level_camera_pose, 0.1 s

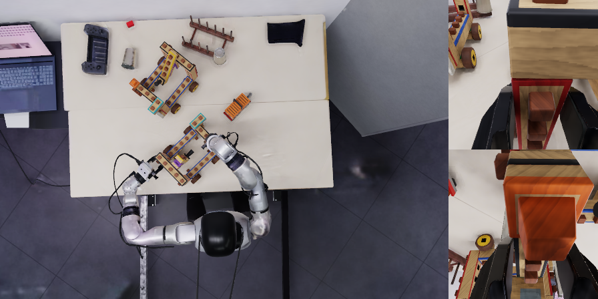R -58 1319 101, -24 95 22, -69 -1 -72, 31. L -255 1364 25, 69 28 67, 70 -2 -72, 31. Camera 1505, 0 100 5, 100 0 0
R485830275476595522431499428031 L436841256569528567570498428031

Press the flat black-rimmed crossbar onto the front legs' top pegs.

R484827277474593525430500428000 L436839257568526568571500429000
